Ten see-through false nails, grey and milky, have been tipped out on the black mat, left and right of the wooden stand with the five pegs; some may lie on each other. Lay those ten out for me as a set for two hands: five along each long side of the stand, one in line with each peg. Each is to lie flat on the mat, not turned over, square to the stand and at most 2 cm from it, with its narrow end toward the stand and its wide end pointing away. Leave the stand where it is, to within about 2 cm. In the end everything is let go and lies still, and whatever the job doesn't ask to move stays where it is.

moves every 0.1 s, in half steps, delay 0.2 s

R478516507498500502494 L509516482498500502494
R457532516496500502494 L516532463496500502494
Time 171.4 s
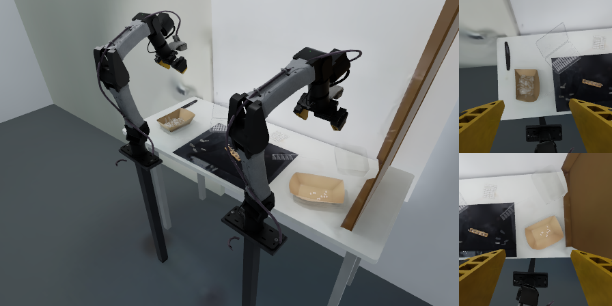C536 R572622456526590534577502436094 L441622575532589534574499433094

R439538521498502500487 L524540451498498502487
R435532519500506498489 L523538449500496502489
R435532515500510498495 L521538447500494504495
R458520510500510498500 L512526467500492502500
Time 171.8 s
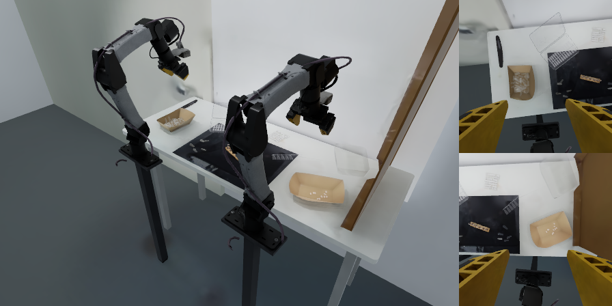C536 R564629460521592532579503439081 L444628568531590529572498431081

R462522510500512498489 L513528471500490502489
R457526514500512496489 L518532465502492502489
R441536517498510498495 L522542453500494504495
R464520510502512498500 L512526469502492502500
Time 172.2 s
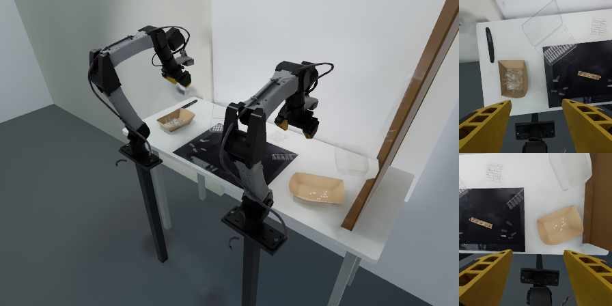C536 R554636463520593530579503439071 L448635560528592527572498431070

R466520510502514498490 L513526471502490500490
R459526514502512496490 L518530467502492500490
R443536519500510498495 L522540455500492502495
R445538519500512498489 L522544455498492502489
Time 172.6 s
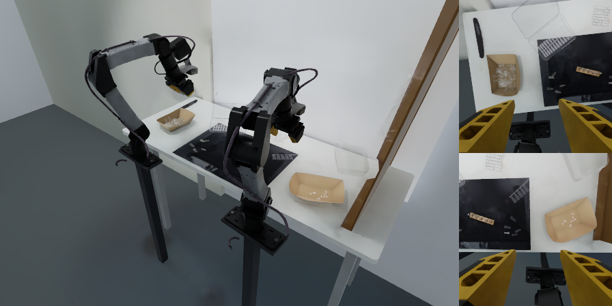C536 R545642465519595527579502439061 L451641553526593526572499431061

R447538521502514498489 L522546455500490502489
R449540521502514498495 L522544457500490502495
R447544521500514500491 L522544457500490502491
R447548523498514500491 L524548457498490502491
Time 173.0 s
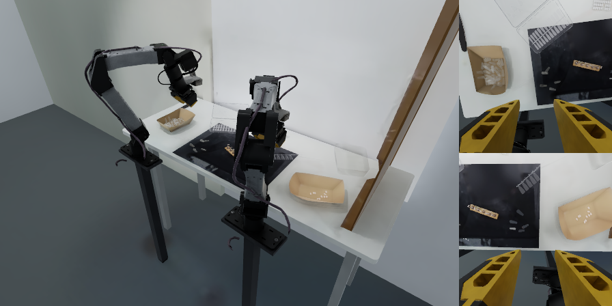C536 R534650468518595524580501440048 L455650543523594523572499430048

R449546523498514500500 L524550459498490504500
R449546523498512500500 L522552459498490506500
R449548523498512500500 L524552459498490504500
R451546522498512500500 L522550461498490504500
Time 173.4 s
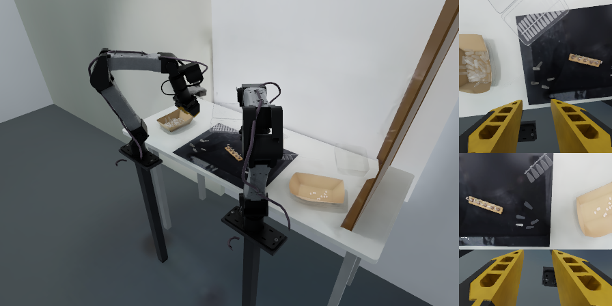C536 R524658472516596521579500438040 L459658535521595521572499431040

R457544520498510500500 L518548465498492504500
R463538518500510500500 L516544469500492504500
R469534514500508498500 L515538475500494502500
R473528511500508498500 L513532479500494502500
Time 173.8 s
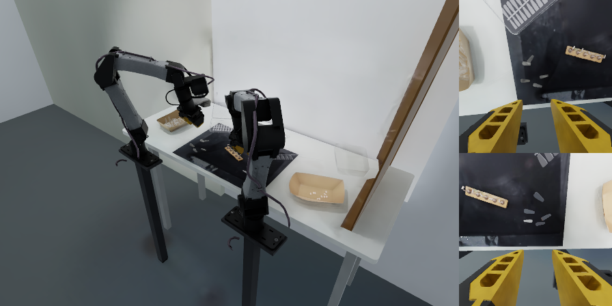C536 R515666475515597518578500437040 L463666527518597519573500432040

R481522511502506498500 L511524485
R485516511502506498500 L509522488
R488514509 L508520492502498502500
R488514509 L506518494
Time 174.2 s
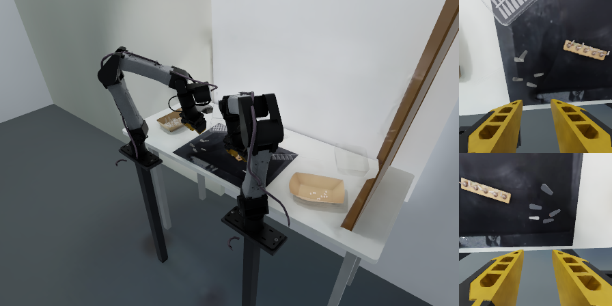C536 R510671476514598516577499436040 L465671523517597518574500433040

R490512508 L506518494
R490512508502502498500 L506516494502498502500
R492510508 L506516496
R494510506 L506514496
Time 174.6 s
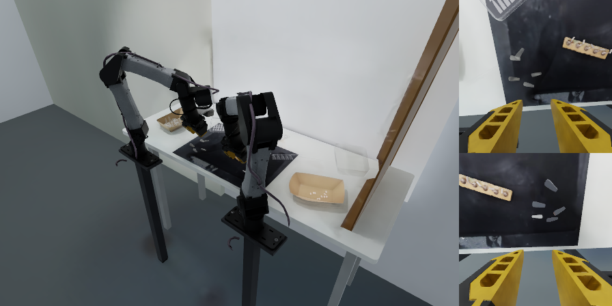C536 R508673477514598516576500435040 L465673522516597517575500433040

R496508504 L504510498
R498504504 L502506500
R500502504 L504504502
R500500506 L504504502
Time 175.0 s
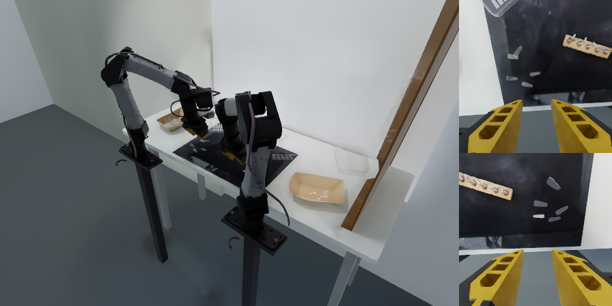C536 R507675477514598516576499435040 L466675521515597517575500434040

R498500506 L504504502
R500500506 L504504502
R498500506 L504504502
R498500506 L502504502
R500500506
R500500506
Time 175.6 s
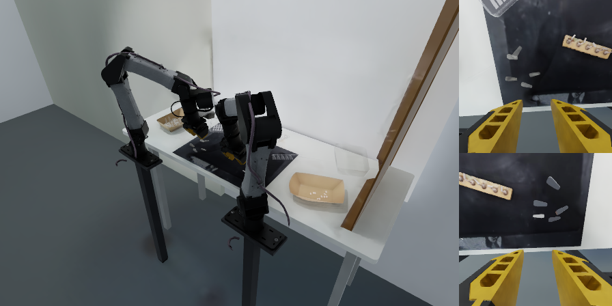C536 R507675477514598515576499435040 L466675521515597518575500434040

R500500506
R500500506
R500500504
hold
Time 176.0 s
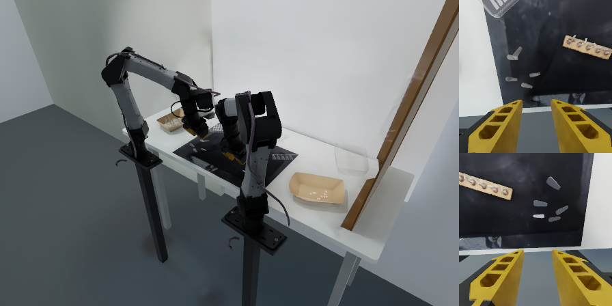C536 R507675478514598516576499435040 L466675521515597518575501434040

hold
hold
hold
hold
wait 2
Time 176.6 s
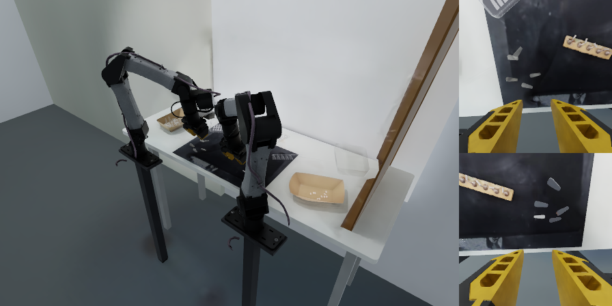C536 R507675478515598516576499435040 L466675521515597519575501434040

R521510519494504504500 L492510506496508506500
R540520538490506508500 L487520511493514510500
R555524555489508513500 L481528513489522515500
R537508554495502514500 L484522509489520511500
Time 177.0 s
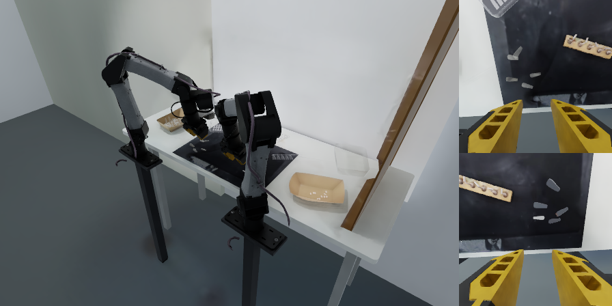C536 R509677479516598514574498433040 L466676521514597519574502433040

R527508553497500518500 L486528505485524511500
R522514549497500520500 L488534503485524511500
R524518547495500518500 L486536503483524513500
R520516541497500518500 L488532499485522511500
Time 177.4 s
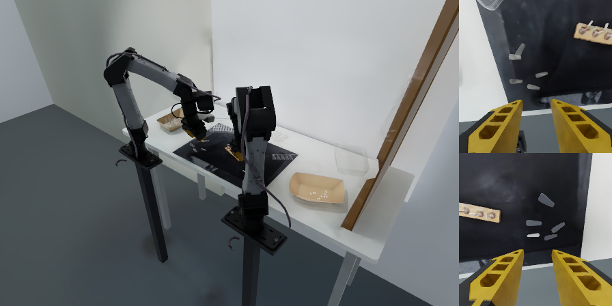C536 R517682485513599506570496429040 L463680524509599515568504427040

R508504534501498514500 L496518496486518505500
R501504526499500516500 L498518494484518507500
R495506522499502516500 L500520494484520509500
R495510518497504516500 L500522492482520509500
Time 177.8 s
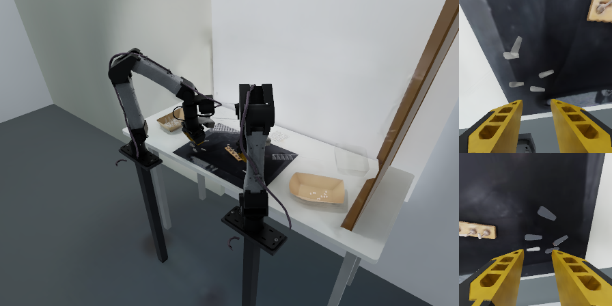C536 R521687488508600501568496427040 L461685525504599509561505421040

R495508514497504516500 L504516492484520505500
R495502516499504514500 L508510494486516501500
R497502516501504512500 L508510494488510499500
R497502516502502510500 L506510496490506498500
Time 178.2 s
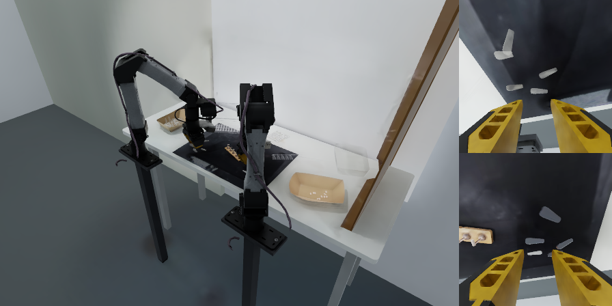C536 R520690489503600497567496426040 L460689525498600505554505416040

R497502516502502510500 L504510496492502498500
R497500516504502508500 L500508496492502500500
R497498514504502508500 L500506496492500500500
R499496512504502508500 L500504496492500500500
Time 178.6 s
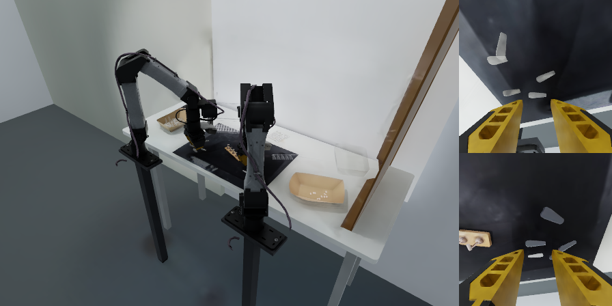C536 R520691489502600496567496426040 L461691525499600504551504414040

R498496510502502508500 L500502496492500498500
R498496510502502508500 L500502496492500498500
R498496510502502508500 L500500496492500498500
R498496508502502508500 L502498496492500498500
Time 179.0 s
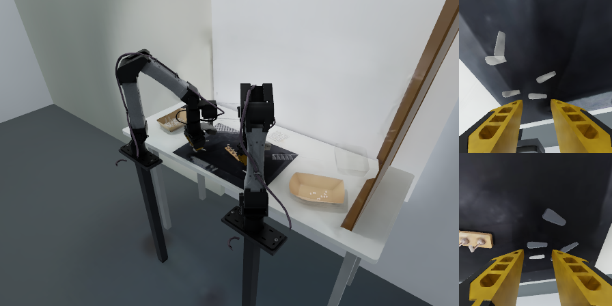C536 R520692489502600497567497426040 L461692525498600504551504414040

R498496510502500506500 L502498496492500498500
R498496508502500506500 L502498496492500498500
R498496510502500506500 L502498496494500498500
R498496510502500506500 L502498496494500498500
R498496510502502506500 L502498496
R498496510502500506500 L502498496
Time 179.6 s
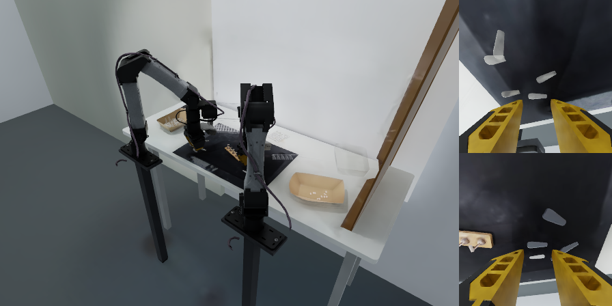C536 R520692489501600497567497426040 L461692525498600503551503414040

R498496510502500506500 L502498496
R498496510502500506500
R498496510502500506500
R498496510502500506500
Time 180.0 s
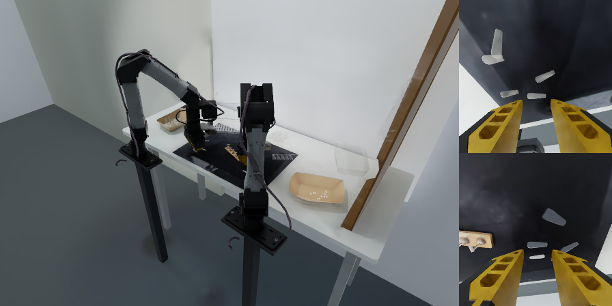C536 R520692489501600497567497426040 L461692524498600502551502414040

R498496510502502506500
R498494510
R498494508
R498496506
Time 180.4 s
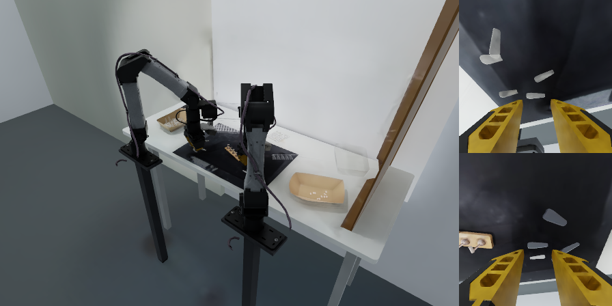C536 R520692490500600497566498425040 L461692524499600501551501414040

R500496506
R500496506
R500496506
R500496506
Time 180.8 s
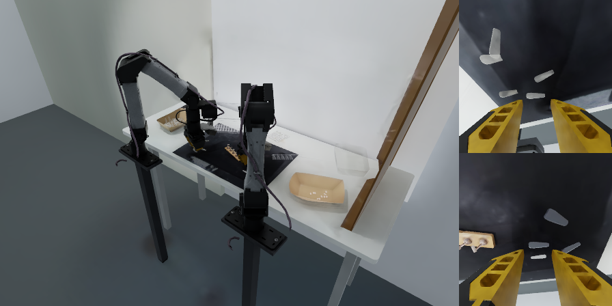C536 R520692490499600497566499425040 L461692524499600501551501414040

R500496504
R500498504
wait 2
R506500502500496500500 L504504500
R510504503 L506510500
R508506504 L504518500
R504508502 L498524498498500504500
R500506502 L490524497498500506500
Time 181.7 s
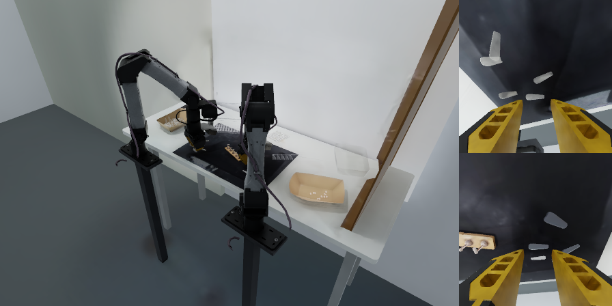C536 R521692490499600497566499425040 L462692524500600501551501414040

R500510498 L486524497498500508500
R500514494498498500500 L484522497498500508500
R500514492 L486522497498500508500
R499518484494498500500 L488518497498500508500
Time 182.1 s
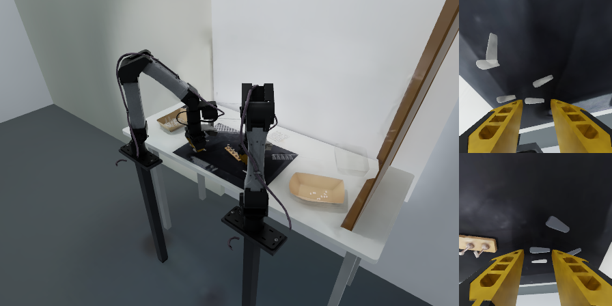C536 R521693492499600499567500426040 L462694524500600501551501414040

R499520480492498500500 L490516497498500506500
R499518480492498500500 L492514498
R499516480494498500500 L492512498
R499512482 L492512498
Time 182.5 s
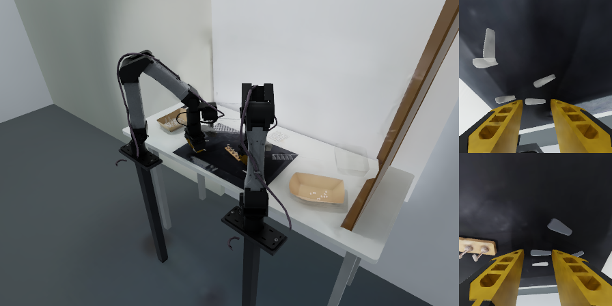C536 R521694492499600498567499426040 L461694524499600501551501414040

R499512482 L492512496
R499510482 L492512496
R499510482 L492512496
R499510480 L492512496
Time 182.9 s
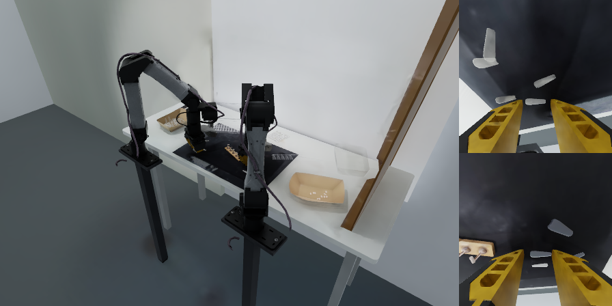C536 R521694492499600498568499426040 L461695524499600501551501414040

R499510480 L492512496
R499510482 L494510496
R499510482 L496508498
R499510482 L498506498
R499510482 L498506498
R499510482 L498506498
R499510482 L498506498
R499508484 L498506498
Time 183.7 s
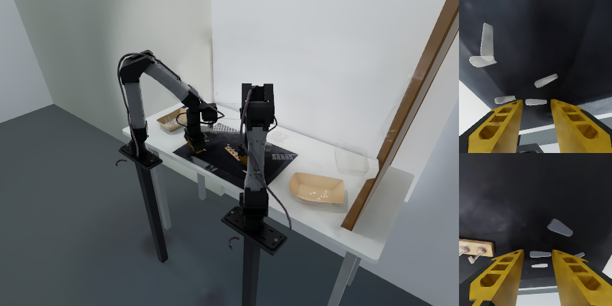C536 R521695491499600498568499426040 L460695524498600500551502414040

R499506486 L498506498
R499506486 L498506498
R499506486496500500487 L498506498500500502485
R499506486496500500487 L498506498500500502485
R501506484496500500494 L496506500500500504493
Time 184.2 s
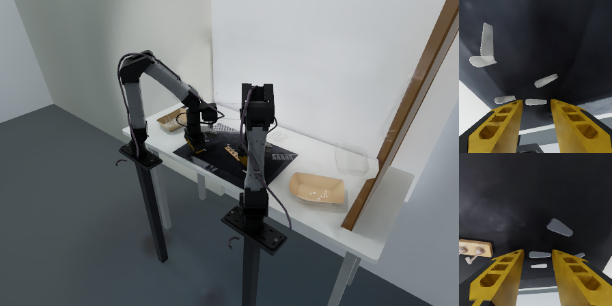C536 R521695491498600498568499426036 L461695524498600500551501414036

R503506484 L494506500
R501506484 L496506500
R501506484 L494506500
R502482502502500498507 L506480504502500496506
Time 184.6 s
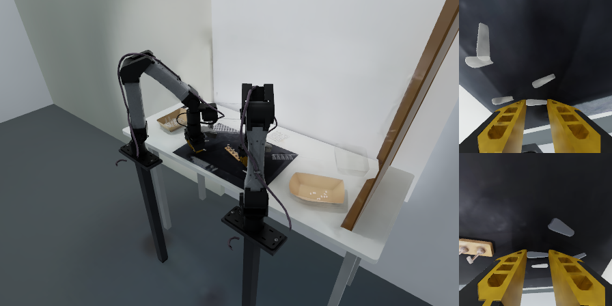C536 R521695491498600498568500426030 L461695523498600499551500414029

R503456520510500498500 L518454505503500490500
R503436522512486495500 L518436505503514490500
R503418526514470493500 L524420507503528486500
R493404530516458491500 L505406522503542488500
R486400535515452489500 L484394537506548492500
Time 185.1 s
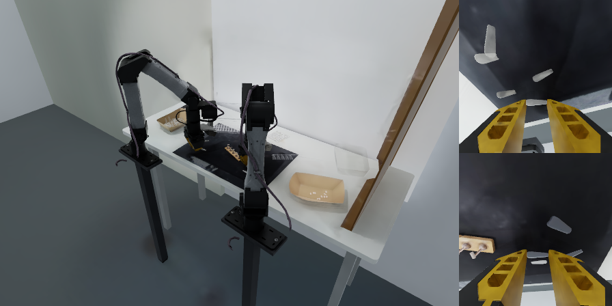C536 R521692491498600497570499428030 L461691523499600499549500413029

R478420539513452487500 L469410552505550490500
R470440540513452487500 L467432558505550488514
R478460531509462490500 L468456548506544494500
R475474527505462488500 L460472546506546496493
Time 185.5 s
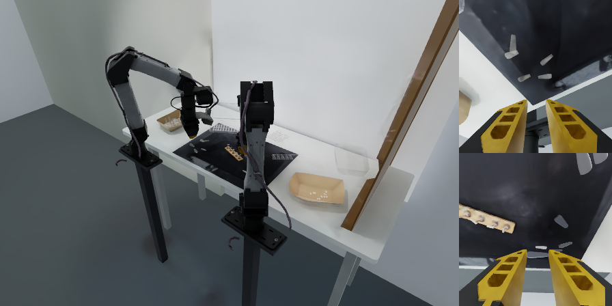C536 R518682495500600500583500445030 L456678529500600499532499405028

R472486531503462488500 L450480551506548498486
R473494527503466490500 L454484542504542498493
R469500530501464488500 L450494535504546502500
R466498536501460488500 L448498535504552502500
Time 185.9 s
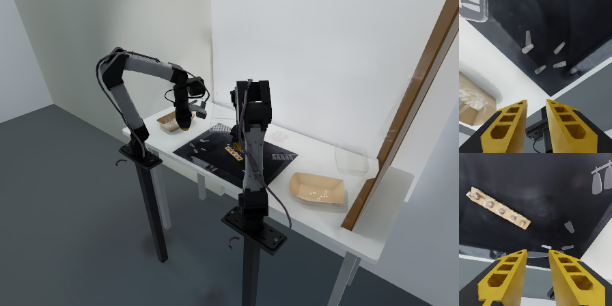C536 R514679499502600502592498461030 L449674538503600500514500401025

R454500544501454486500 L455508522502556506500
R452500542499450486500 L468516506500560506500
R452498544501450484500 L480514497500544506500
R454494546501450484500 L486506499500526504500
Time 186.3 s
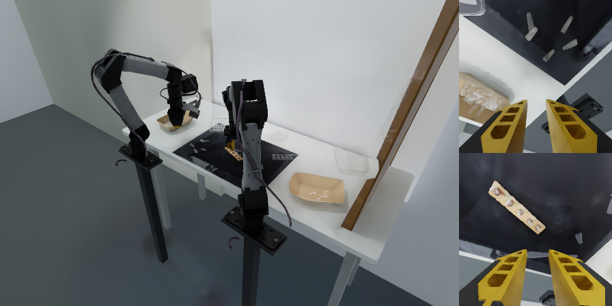C536 R507681504505600502598495480030 L442675542502600500493500400025

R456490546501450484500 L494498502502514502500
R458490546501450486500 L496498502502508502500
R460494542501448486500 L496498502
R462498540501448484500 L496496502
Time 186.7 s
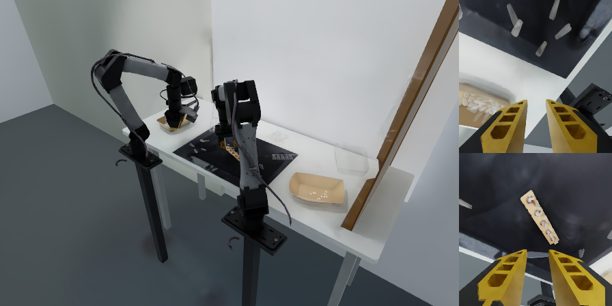C536 R500681511510599503599490505030 L441677542500600498478498402025

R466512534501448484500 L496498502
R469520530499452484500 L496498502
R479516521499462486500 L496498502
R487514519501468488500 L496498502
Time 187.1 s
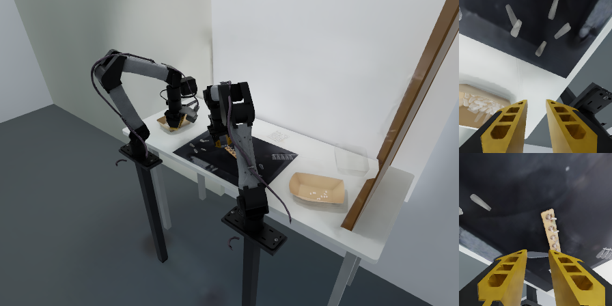C536 R494683516513599505594486530030 L441677542500600498477498403025

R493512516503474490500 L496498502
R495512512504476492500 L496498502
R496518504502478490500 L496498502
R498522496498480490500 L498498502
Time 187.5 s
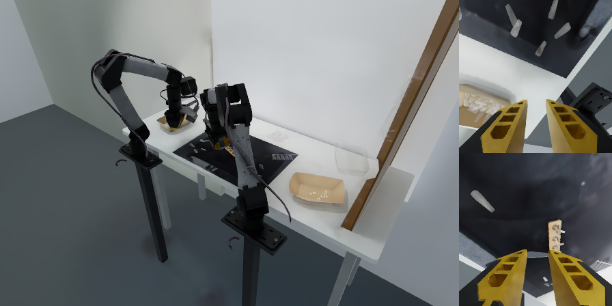C536 R492686519516599507588483543030 L441677542499600498477498403025

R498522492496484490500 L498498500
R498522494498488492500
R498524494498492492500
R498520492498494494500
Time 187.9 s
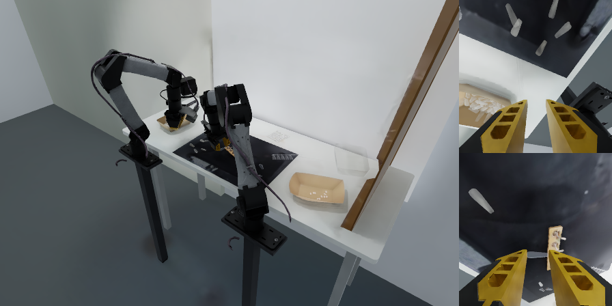C536 R492688520516598509584481550030 L440677542499600499477498403025

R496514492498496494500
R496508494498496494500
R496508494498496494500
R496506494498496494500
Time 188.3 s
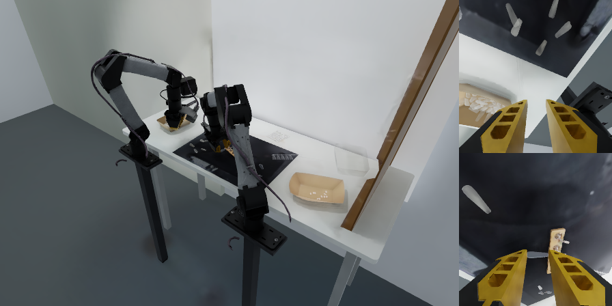C536 R492690520517598509584481552030 L440677542499600499477499403025

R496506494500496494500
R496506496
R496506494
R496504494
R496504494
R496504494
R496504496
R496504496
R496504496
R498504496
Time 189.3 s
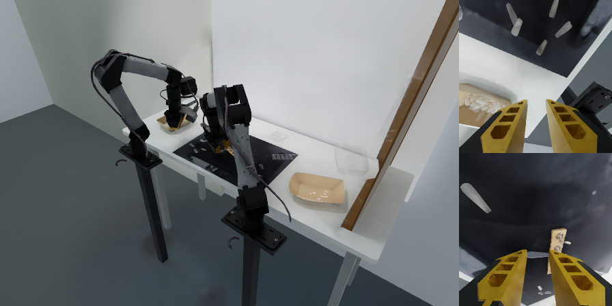C536 R492691519518598509583480552030 L440677542499600499477499403025

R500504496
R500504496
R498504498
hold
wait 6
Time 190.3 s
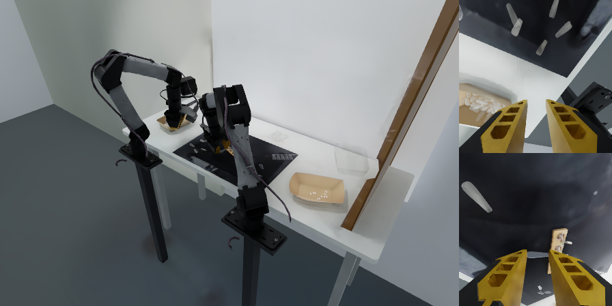C536 R492691519519598509582479553030 L440677542499600499477499403025

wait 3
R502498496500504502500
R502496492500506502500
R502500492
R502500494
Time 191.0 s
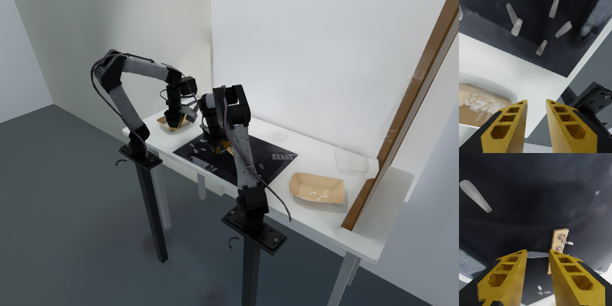C536 R492691519520598509582479553030 L440677542499600499477499403025

R500502498
R500502500
R500500500
hold
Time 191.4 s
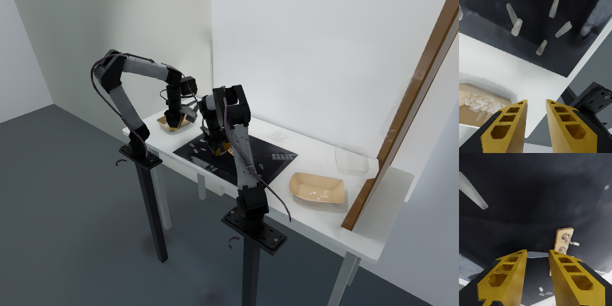C536 R492693518520598508582479553030 L440677542499600499477499403025

hold
hold
hold
R500496500
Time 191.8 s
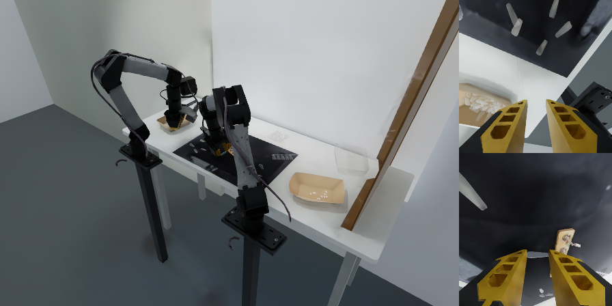C536 R492693518520598508582479553030 L440677542499600499477499403025

R498496502
R498496500
R500494500
R500496500
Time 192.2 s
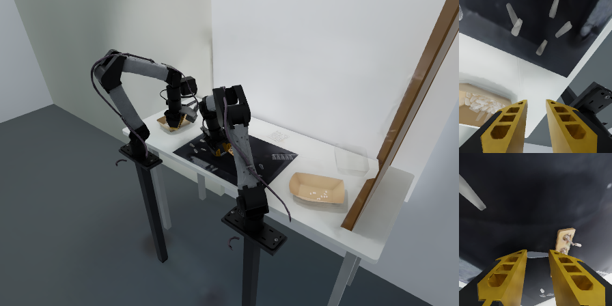C536 R492694518520598508583479552030 L440677542499600499477499403025

R500496500
R498494500
R500496500
R500494500
R500496500
R500494500
R500494500
R500496500
R500496500
R500496500
R500496500
R500496500
R500496500
R500496500
R500496500
R500496500
R498496500
R498496500500500500514
R500496500500500500506
hold
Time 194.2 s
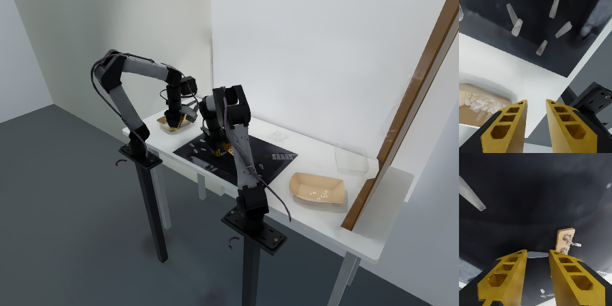C536 R492694518520598508583479551033 L440677542499600499477499403025

hold
hold
hold
hold
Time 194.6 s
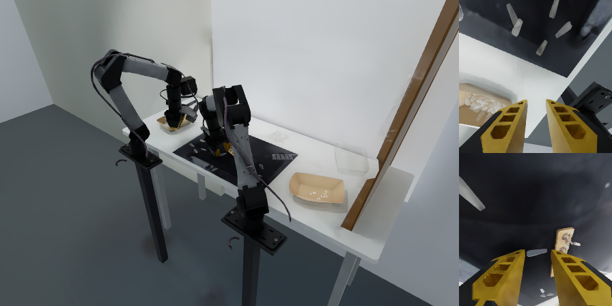C536 R492693518520598508583479551037 L440677542499600499477499403025

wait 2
R497476512504500502500
R495456522508500504500
R493438526512514507500
R493426526514530509500
R505418514515542511505
R512414507517548513505
